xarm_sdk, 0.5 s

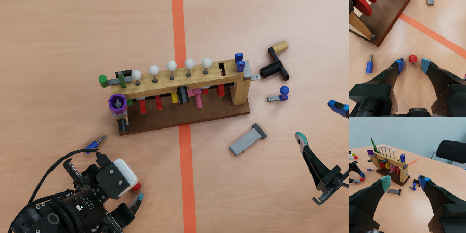R 254 -192 157, 78 61 -10, 62 -78 7, 59. L 202 88 16, 41 -58 -71, -82 -57 -1, 35. Camera 40 25 918, 30 -2 -95, -6 -100 0
right.set_servo_cartesian([253.8, -192.0, 156.8, 146.4, -83.1, 71.8])
right.set_gripper_position(547)
left.set_servo_cartesian([202.1, 88.1, 15.7, -179.1, -45.1, -56.0])
left.set_gripper_position(326)

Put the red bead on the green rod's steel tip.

right.set_servo_cartesian([253.7, -191.9, 156.7, 146.5, -83.1, 71.8])
right.set_gripper_position(556)
left.set_servo_cartesian([204.6, 85.2, 16.3, -179.6, -34.2, -55.7])
left.set_gripper_position(333)
